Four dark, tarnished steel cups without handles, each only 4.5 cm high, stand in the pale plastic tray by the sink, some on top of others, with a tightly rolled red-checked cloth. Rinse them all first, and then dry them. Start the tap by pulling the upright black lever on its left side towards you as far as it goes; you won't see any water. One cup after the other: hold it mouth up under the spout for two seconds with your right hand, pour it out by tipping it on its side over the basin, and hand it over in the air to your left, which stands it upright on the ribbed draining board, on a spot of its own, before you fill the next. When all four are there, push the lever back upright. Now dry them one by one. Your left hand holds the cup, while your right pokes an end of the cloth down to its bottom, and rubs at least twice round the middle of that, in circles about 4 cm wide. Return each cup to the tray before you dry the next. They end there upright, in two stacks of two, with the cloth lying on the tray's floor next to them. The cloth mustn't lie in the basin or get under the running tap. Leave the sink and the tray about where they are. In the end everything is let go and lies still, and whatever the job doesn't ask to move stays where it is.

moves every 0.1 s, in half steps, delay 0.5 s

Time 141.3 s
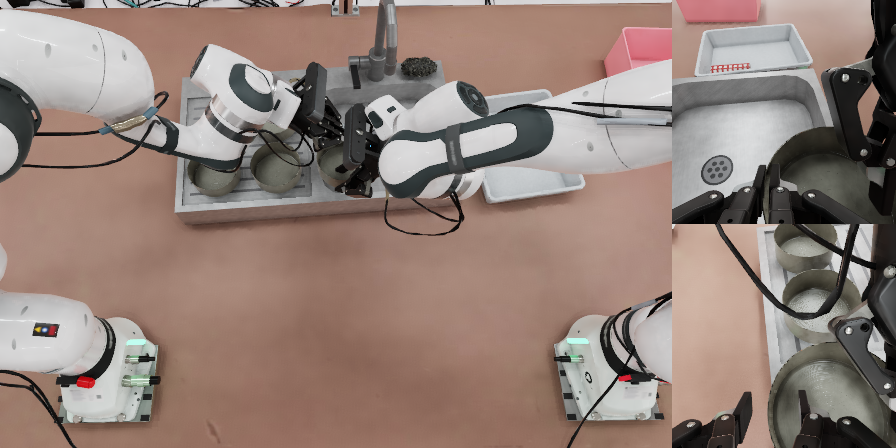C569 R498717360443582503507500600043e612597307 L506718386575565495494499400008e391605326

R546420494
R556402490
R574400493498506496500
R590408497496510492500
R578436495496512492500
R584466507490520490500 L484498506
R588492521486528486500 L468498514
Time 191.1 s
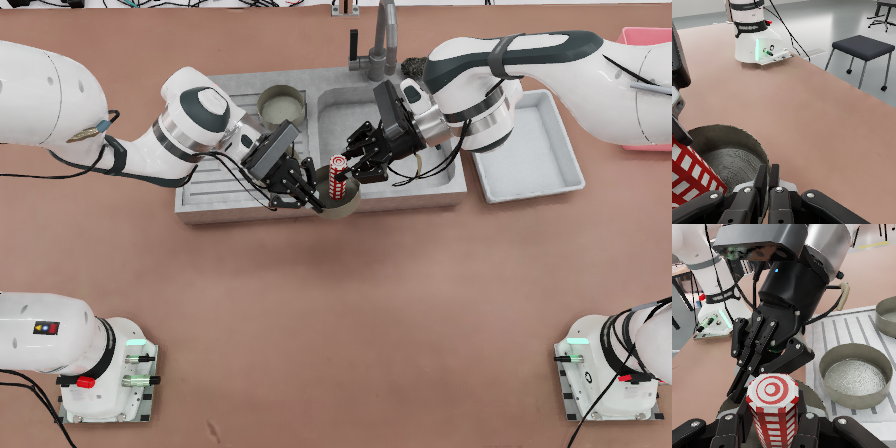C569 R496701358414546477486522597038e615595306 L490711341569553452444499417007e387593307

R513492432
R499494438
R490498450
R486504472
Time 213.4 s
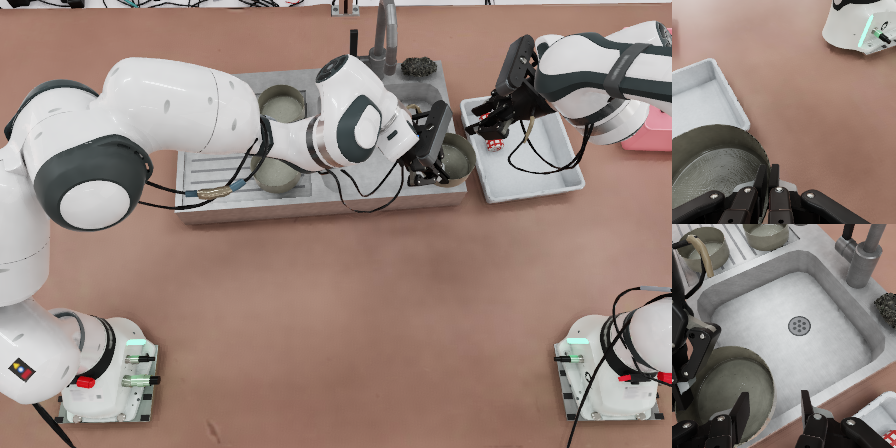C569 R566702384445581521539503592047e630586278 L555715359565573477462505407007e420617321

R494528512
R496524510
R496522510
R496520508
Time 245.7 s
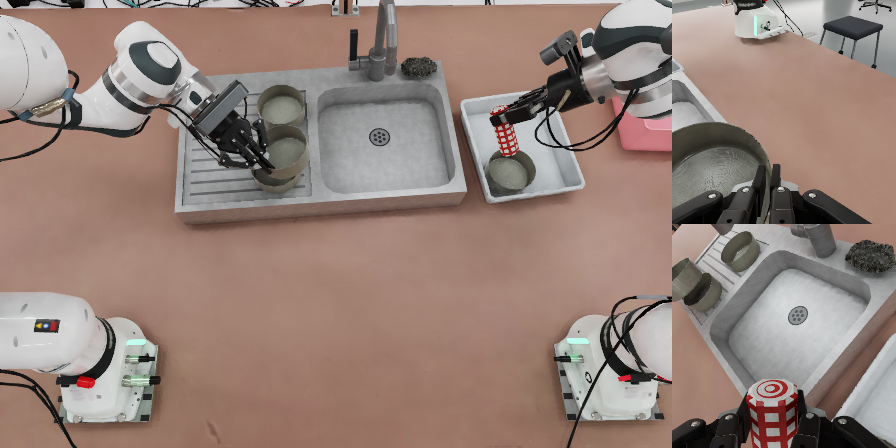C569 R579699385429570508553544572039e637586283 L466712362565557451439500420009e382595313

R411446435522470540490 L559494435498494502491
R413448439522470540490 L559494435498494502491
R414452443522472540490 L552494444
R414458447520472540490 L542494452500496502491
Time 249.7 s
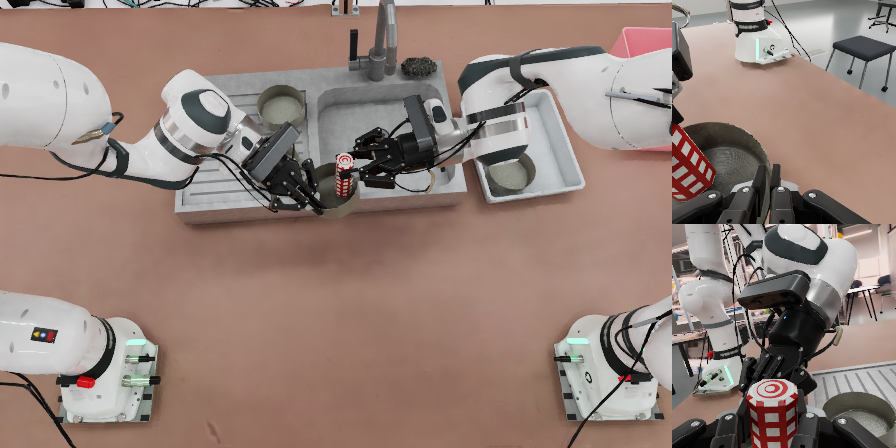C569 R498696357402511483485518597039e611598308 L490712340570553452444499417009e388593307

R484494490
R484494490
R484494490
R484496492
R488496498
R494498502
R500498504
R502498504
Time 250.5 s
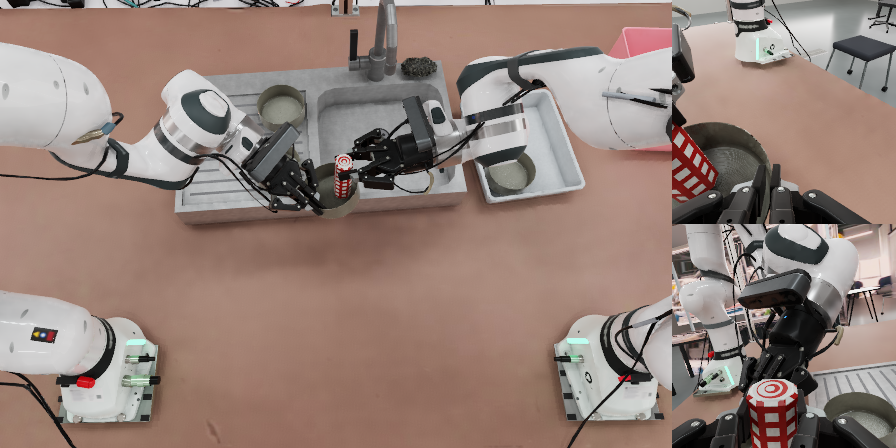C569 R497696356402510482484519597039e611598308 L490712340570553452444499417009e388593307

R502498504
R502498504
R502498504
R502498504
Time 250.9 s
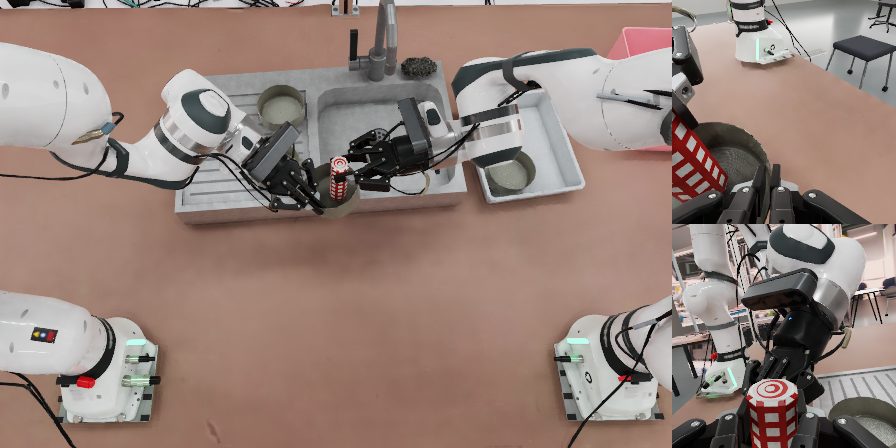C569 R495696355402510481483518597039e610598309 L490712340570553452444499417009e388593307

R502498504
R502498504
hold
hold
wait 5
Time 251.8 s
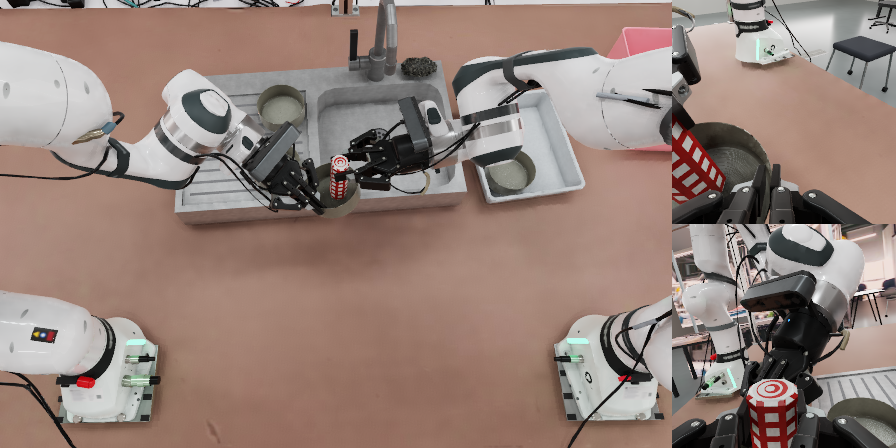C569 R495696356402509482483518597039e610599309 L490712340570553452444499417009e388593307

hold
hold
R500514510492502502490
R500528522484502506490
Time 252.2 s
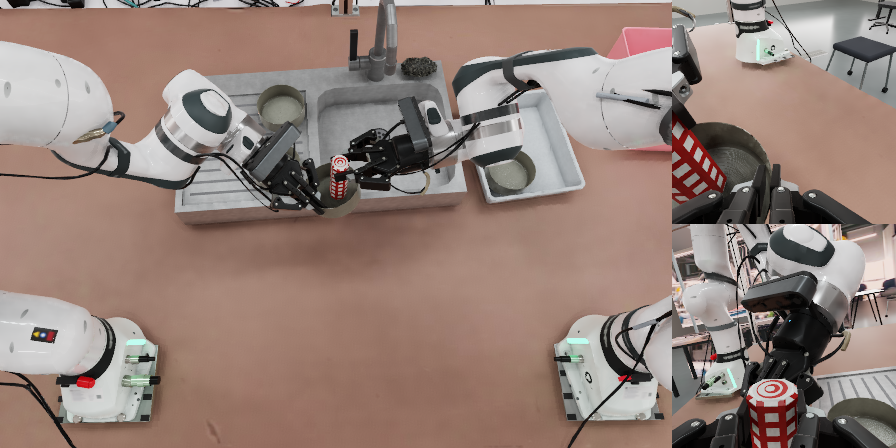C569 R495696356402509481483519597039e609599310 L490712340570553452444498417009e388593307

R512528530484502506490
R522524538488502504490
R530514522492502502490
R536504500
R530498474
R526494454
R516492444
R505492436
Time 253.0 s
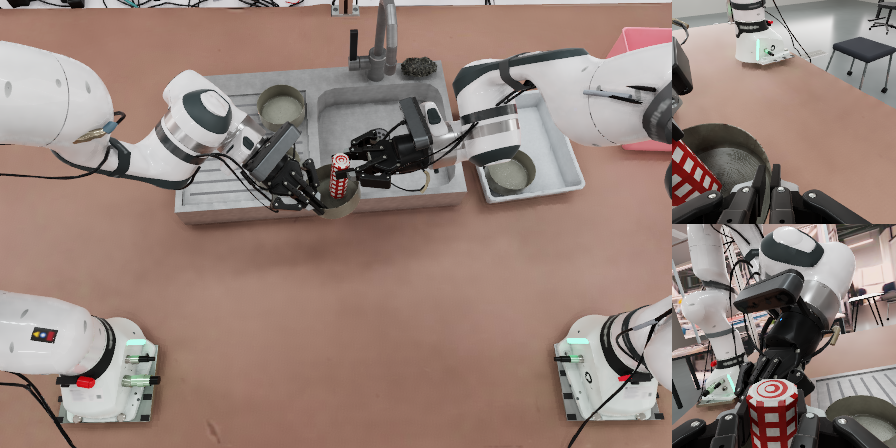C569 R497699360402504482484523596039e608601313 L490712340570553451444498417009e389593307

R491494440 L498498504
R480498448 L498498504
R476504470502500494490 L496498504
R472508486504502494490 L496498504
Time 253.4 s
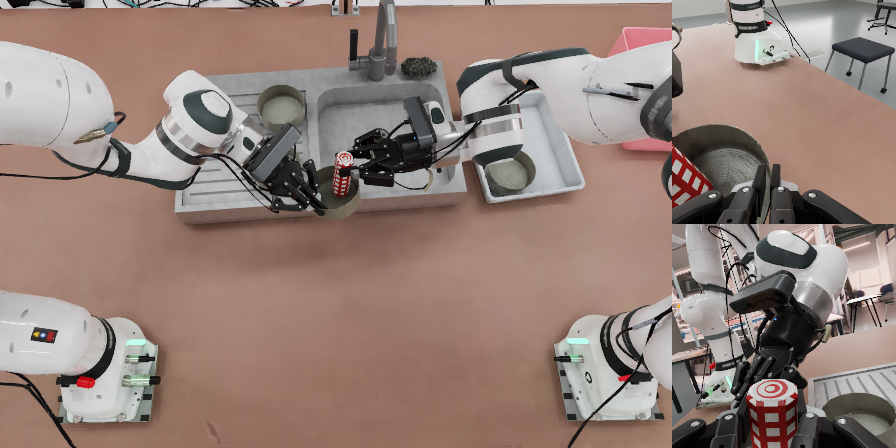C569 R497699358402503482483525596039e608601313 L491712340570552451443498418009e389593307

R476512508504502494490 L496498504
R478514524 L496498504
R490516536 L496498502
R498516544 L496500502
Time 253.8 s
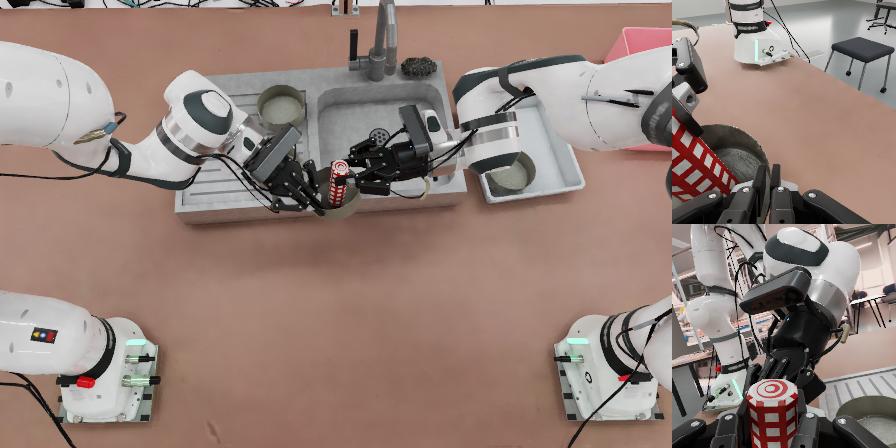C569 R494698354402502482483526595039e608601312 L491712340570552451443498418009e389593307

R516514542 L496500500
R532510538 L496500498
R544506522 L496500498
R552500506498496496490 L496500498
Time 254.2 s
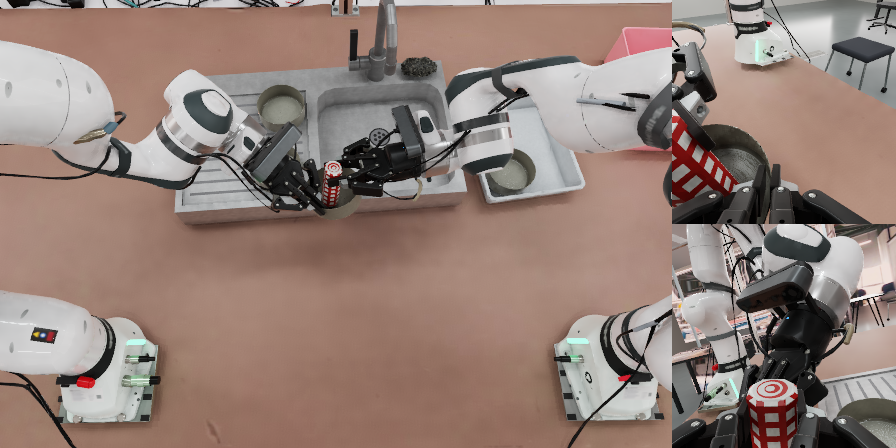C569 R491698355402504482484524596039e606602312 L491712340570552451443499418009e389593307

R552496484496494496490 L496500498
R552492466496494496490 L496500498
R546490446496494496490 L496500498
R539488434498494494490 L496500498
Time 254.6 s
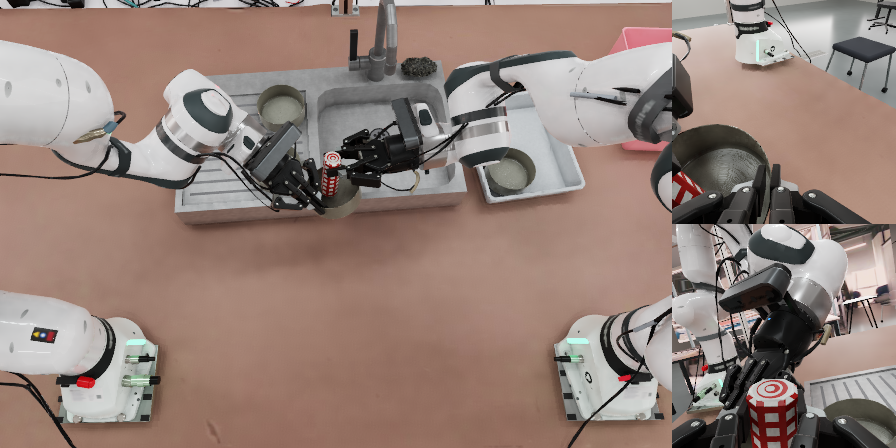C569 R493699362401504485486523596039e606603314 L491712340570552451444499417009e389593307

R527488428498496494490
R513490426500496494490
R495494434500496494490
R484500446502498494490
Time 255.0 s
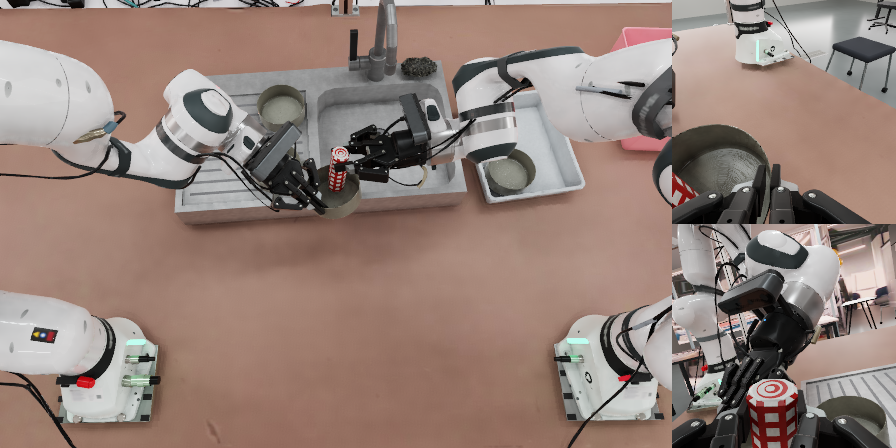C569 R496699362401503484485524596039e607603314 L491712340570552451444499417009e389593307

R476506470502500494490
R472510486502500494490
R476512508502500494490
R478516524
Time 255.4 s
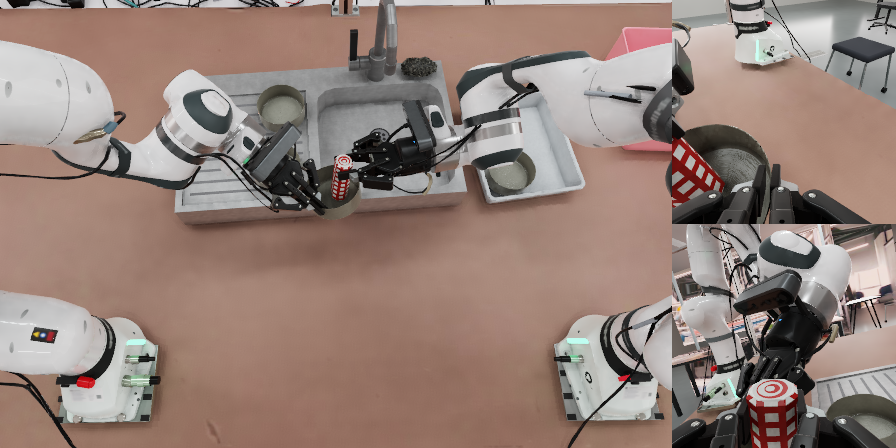C569 R496698355402502482483525595039e608601312 L491712340570552451444499417009e389593307

R488518538
R498518544
R516516542 L500502496
R532514538 L500502496
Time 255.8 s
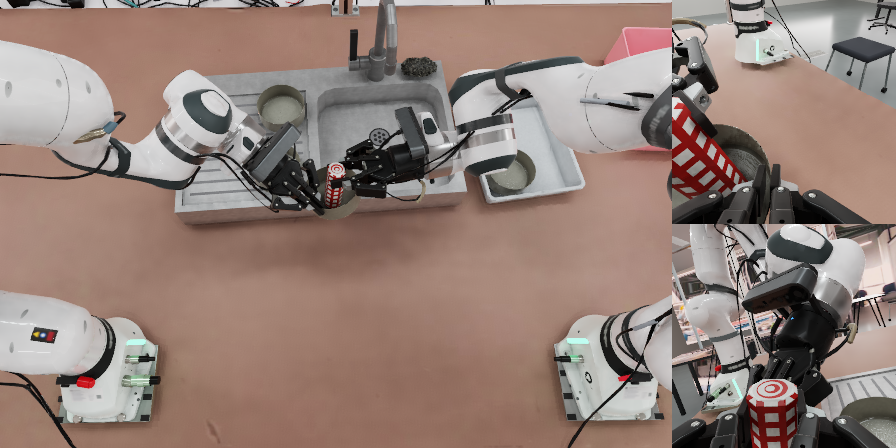C569 R493698353402503482483525595039e607601312 L490712340570552451444499417009e389593307

R546508520 L500502496
R554502506 L500502496
R554498484 L500502496
R552494464 L500502496
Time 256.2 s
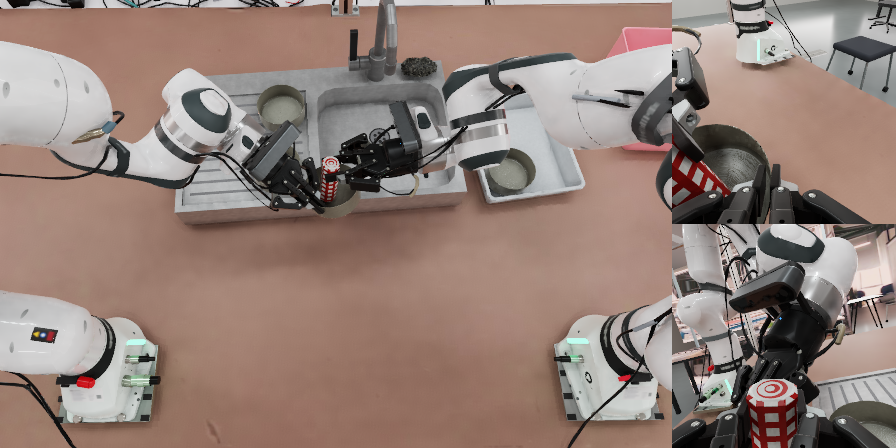C569 R491699359401503483485524596039e606603314 L490712341570553452444499417009e388593307

R544492446498496496490
R539488434500496496490
R525488428500496494490
R511488428502496496490 L504498502
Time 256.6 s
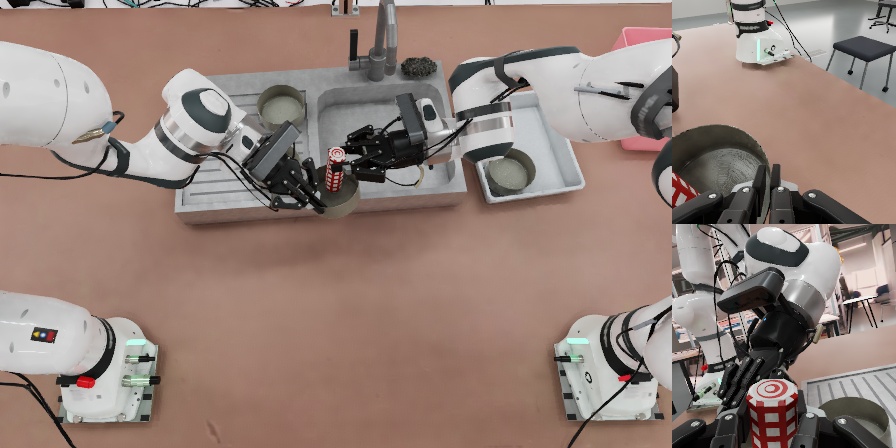C569 R495699363401503484485523596039e607603315 L490712341570553452444499417009e388593307

R495492436 L504498504
R482498450 L504498504
R476504472502500494490 L504498504
R472508488502502494490 L504498504
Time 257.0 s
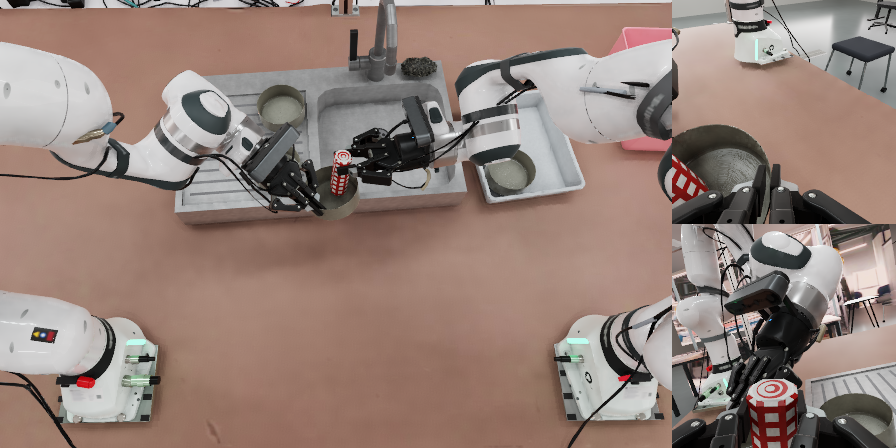C569 R497699359401503483484525596039e608602314 L490712340570553451444498417009e388593307

R476512508502502494490 L504498504
R478514524 L504498504
R488516538 L502498502
R498518544
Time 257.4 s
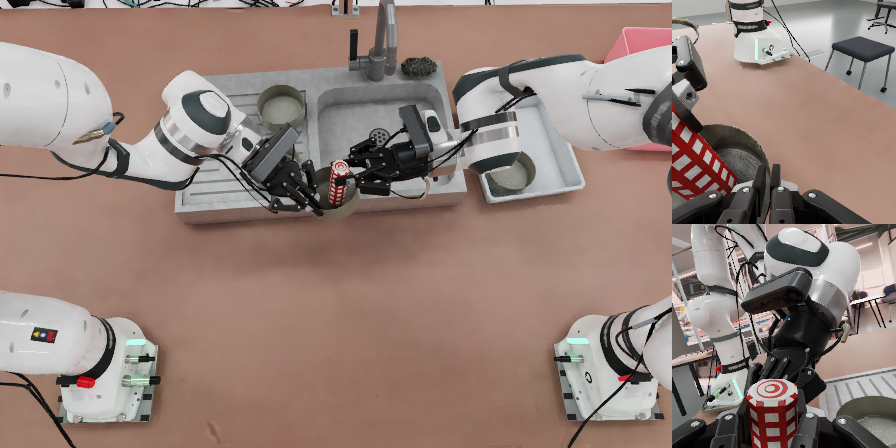C569 R494698353402502482483525595039e608601312 L490712340570553451444498417009e388593307

R516516544
R532512538
R544506522
R552500506498496496490
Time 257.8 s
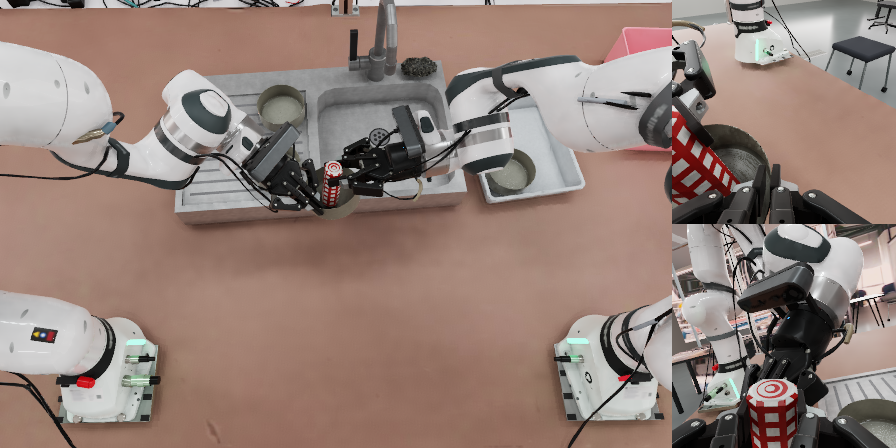C569 R491698355402504482484524596039e607602312 L490712340570553452444499417009e388593307

R552496484498494496490
R552492464498494496490
R538484460498494496490
R526474460498494494490
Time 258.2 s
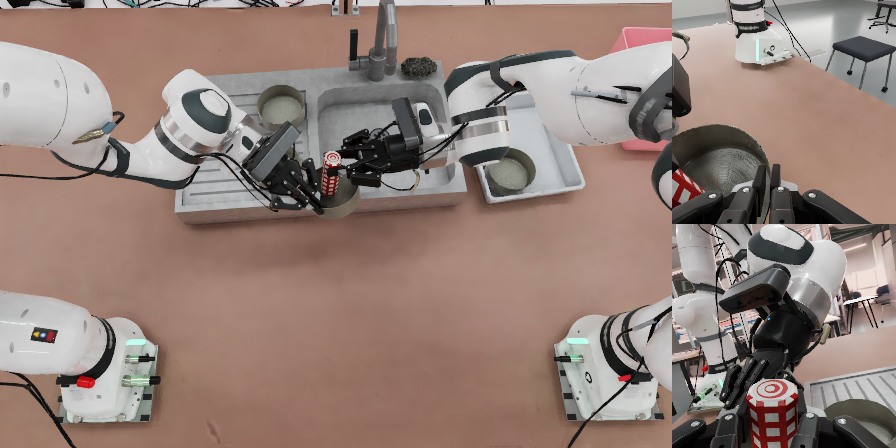C569 R493699362401504485486523596039e607603315 L490712340570553452444499417009e388593307

R514446466500496494490
R502416474500496494490
R508392484500496494490
R518380492500496492490
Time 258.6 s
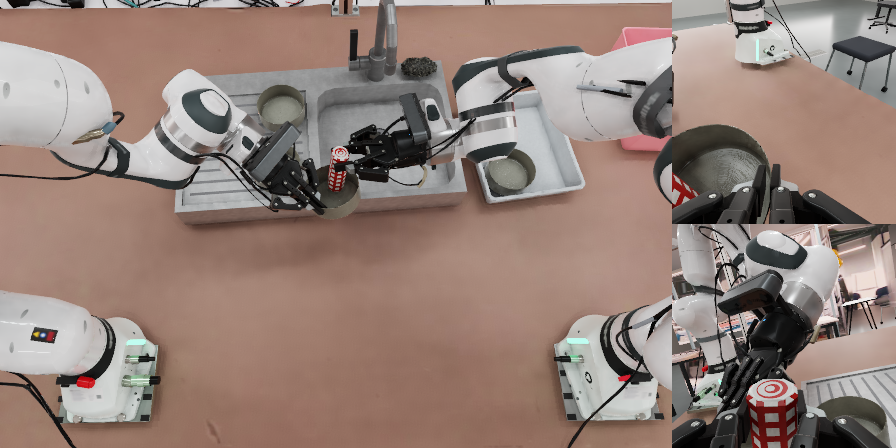C569 R496699362401503484485524596039e608603315 L490712340570553451443499418009e388593307

R526400494500496492490
R528424494500498492490
R530458490500498492490
R528486488500498492490
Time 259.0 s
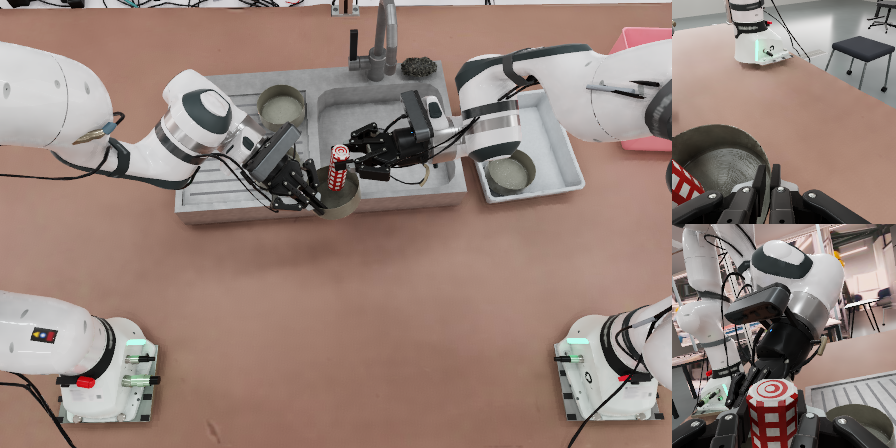C569 R495691362401501484484524596039e610600311 L490712340570553451443499418009e389593307

R528500484498498492490
R526504484498498492490
R526502486498498492490
R524500486500498492490
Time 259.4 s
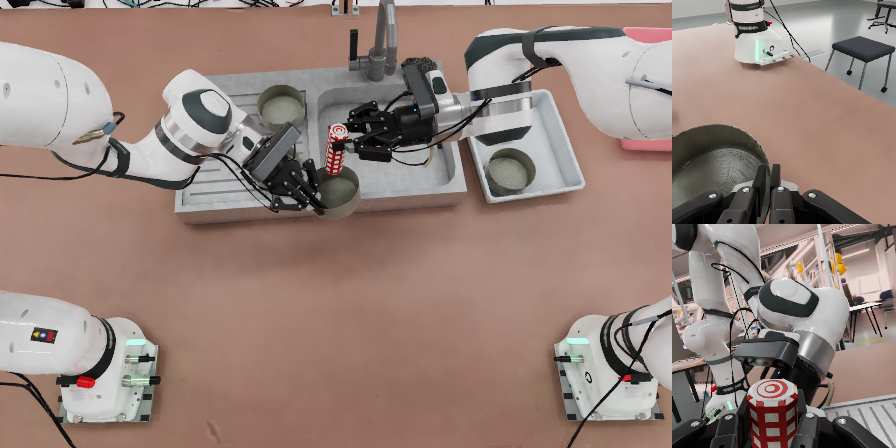C569 R494677363401502483484523596039e614596306 L490712340570553451444499417009e389593307

R524498488500498492490
R524498488500498492490
R524498488500498492490
R524498486500498492490
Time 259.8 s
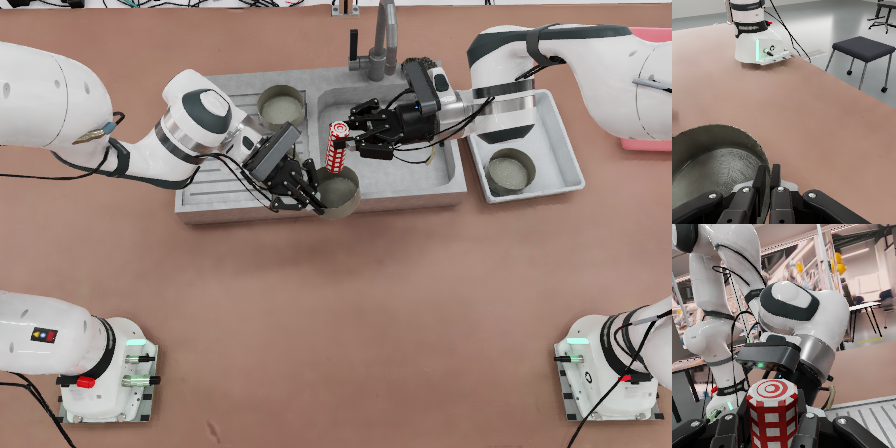C569 R495678363401502483484524596039e615595305 L490712340570553452444499417009e388593307

R524498486500498492490
R522496488
R518494488
R518496488
R516496488
R516496488
R516496488
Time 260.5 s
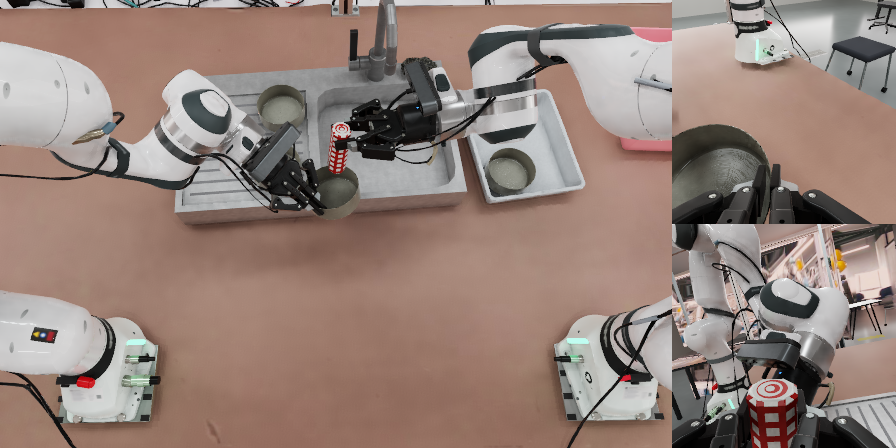C569 R496678363402503483484524596039e615595305 L490712340570553451444498417009e388593307

R516496488
R516496488
R514494488
R510494490
R504496492
R500498496
hold
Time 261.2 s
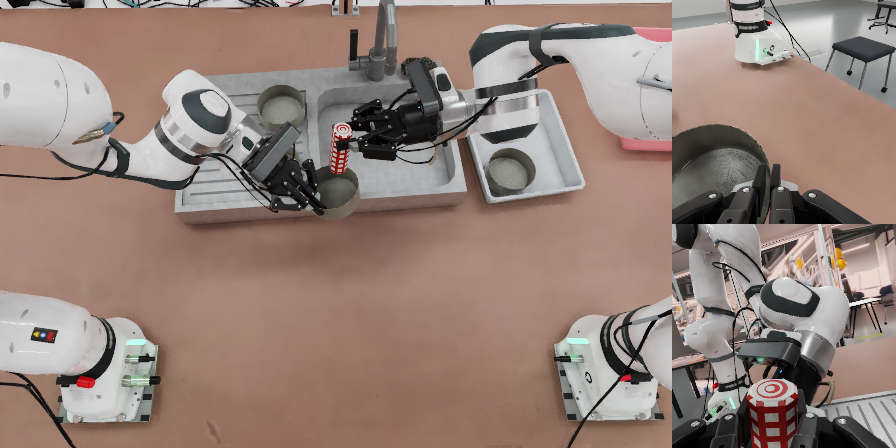C569 R497678363402504483484524596039e616594304 L490712340570553451444498417009e388593307

hold
hold
hold
R512502500496502496490
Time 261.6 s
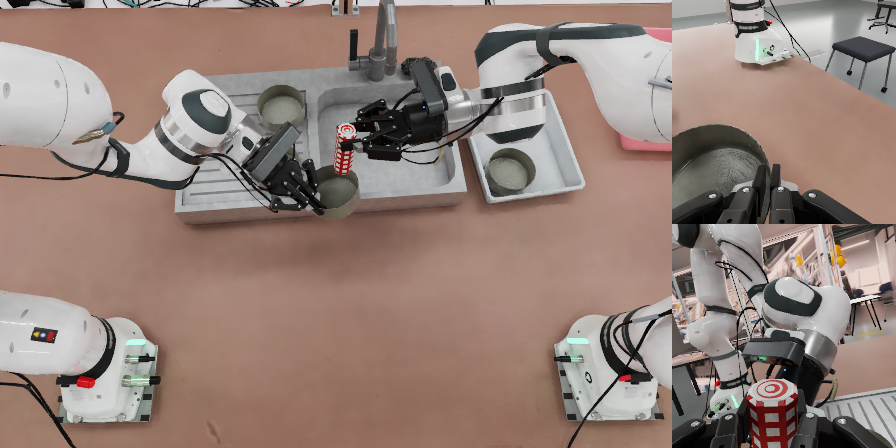C569 R498677361402505483484524596039e617593302 L490712340570553451444498417009e388593307

R526502498494506492490
R554502496490512484490
R576498491486516478490
R594492487484520474490
R602488485484522472490
R606486483484522472490
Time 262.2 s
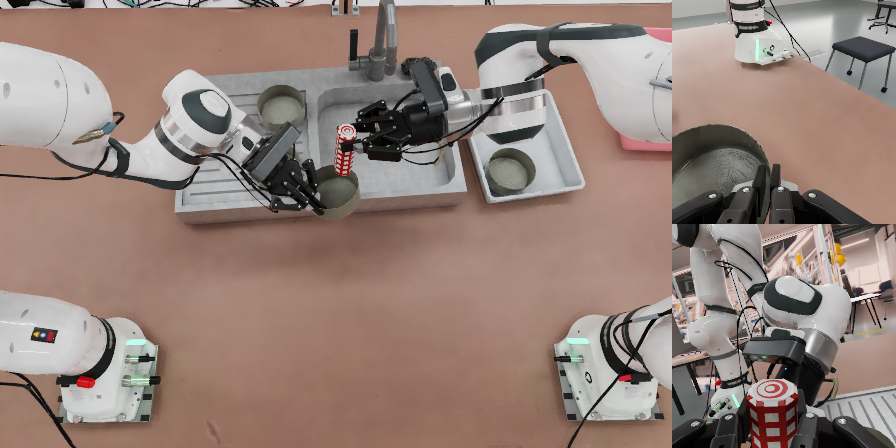C569 R499678362402507483485526595039e618593301 L490712340570553451444498417009e388593307

R606486481484522472490
R604488483482522474490
R602490485482522474490
R600494489482522474490
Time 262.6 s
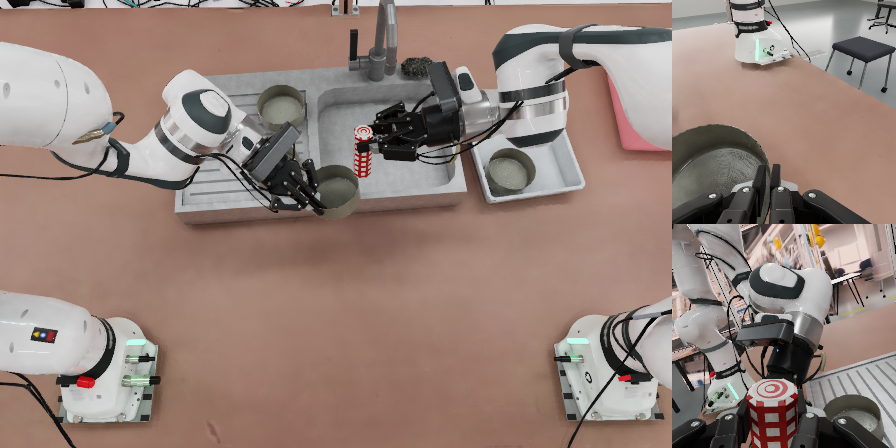C569 R512680362403521492500536593039e625589291 L490712340570553451444498417009e388593307

R598498495482522474490
R594502503482522474490
R592506509482522474490
R586512517480522476490 L518502506502500502491
